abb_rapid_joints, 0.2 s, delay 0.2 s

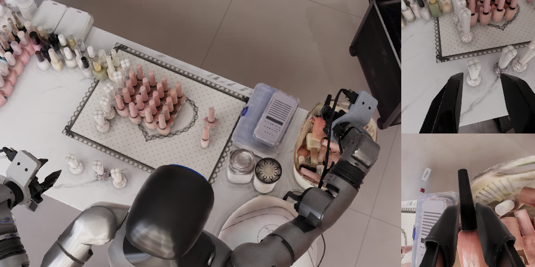R joints -78 -41 3 59 48 69 16, 436 -180 115, 64 43 -64, 0 -83 -55, 16. L joints 59 26 68 -26 -44 17 -65, 75 325 141, 80 -21 -56, -26 -97 -2, 35. Camera -163 -116 1320, 34 14 -93, 38 -93 0
T_ROB_R: MoveAbsJ [-78.2,-40.8,2.6,58.7,48.2,68.9,15.9], vmax, fine, tool0;
T_ROB_R: g_MoveTo 15.9;
T_ROB_L: MoveAbsJ [59.4,25.6,67.7,-25.7,-44.5,17.2,-64.6], vmax, fine, tool0;
T_ROB_L: g_MoveTo 35.3;

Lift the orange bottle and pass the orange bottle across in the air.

T_ROB_R: MoveAbsJ [-78.8,-42.4,0.6,54.2,50.2,71.7,14.3], vmax, fine, tool0;
T_ROB_R: g_MoveTo 0.0;
T_ROB_L: g_MoveTo 35.4;
